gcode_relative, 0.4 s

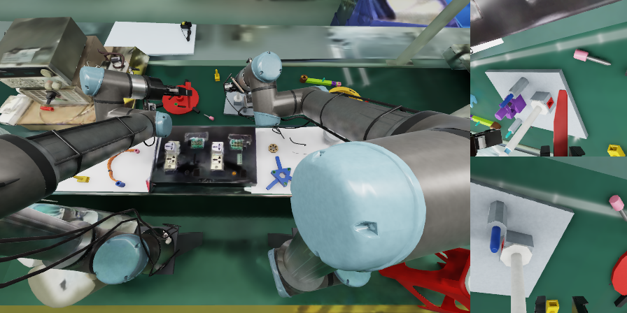R 628 8 165, 51 30 -80, -30 94 16, 24. L 576 195 198, 43 -66 -62, 44 75 -49, 18. Camera 76 1 753, 38 0 -93, 1 -100 0

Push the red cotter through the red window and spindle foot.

T1 G91 G1 X-9.4 Y78.1 Z42.6 A12.9 B10.0 C12.2 S23.5
T2 G91 G1 X0.0 Y0.0 Z0.0 A0.0 B0.0 C0.0 S0.0
